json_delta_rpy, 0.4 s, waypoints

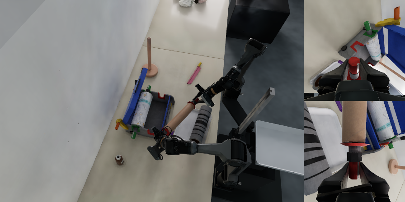R 224 -113 142, 59 16 -79, 75 -45 48, 23. L 385 212 195, 33 -45 -83, 73 -45 52, 23. Camera 316 639 1234, 13 -52 -84, -97 -25 0

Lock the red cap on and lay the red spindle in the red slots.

{"right": {"position": {"x": 59.1, "y": -34.9, "z": 19.2}, "rotation": {"roll": -3.2, "pitch": 1.9, "yaw": 11.3}, "grip": 0.00}, "left": {"position": {"x": -8.3, "y": -7.3, "z": -7.2}, "rotation": {"roll": -3.6, "pitch": 2.0, "yaw": 11.6}, "grip": 0.00}}
